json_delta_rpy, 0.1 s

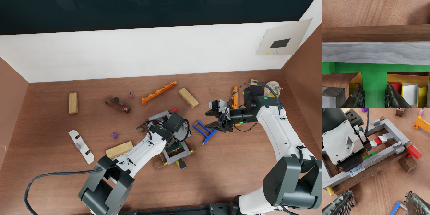R 343 -169 213, 19 79 -58, 97 -24 0, 50. L 316 -19 80, 27 -21 -94, -92 -33 -19, 20. Camera 57 43 865, 48 -3 -88, -7 -100 -1

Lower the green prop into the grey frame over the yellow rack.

{"left": {"position": {"x": -1.5, "y": -3.8, "z": 1.1}, "rotation": {"roll": 0.1, "pitch": 0.5, "yaw": -0.3}, "grip": 0.41}}
